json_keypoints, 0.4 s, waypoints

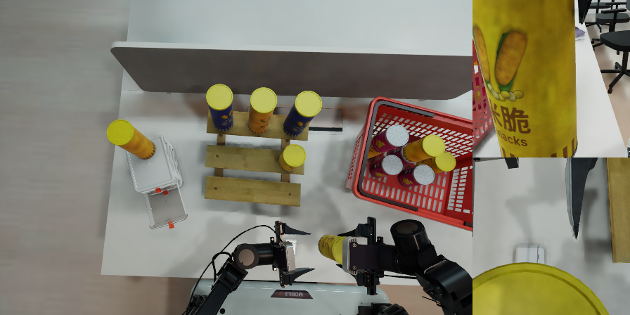R 232 -74 317, 2 62 -78, 100 -6 -2, 67. L 218 -3 248, 9 -100 -4, -100 -9 1, 87. Camera 315 193 1079, 19 1 -98, 4 -100 -1
{"right": {"points": [229.1, -148.7, 411.2, 188.1, -71.6, 318.0, 275.2, -76.7, 316.4]}, "left": {"points": [206.8, 116.8, 252.7, 164.3, -7.5, 248.5, 271.1, 2.3, 247.0]}}

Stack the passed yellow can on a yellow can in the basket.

{"right": {"points": [231.2, -239.1, 464.4, 252.7, -161.7, 372.3, 291.9, -185.5, 372.9]}, "left": {"points": [212.1, 165.1, 244.0, 187.4, 36.0, 239.4, 292.2, 60.9, 237.7]}}
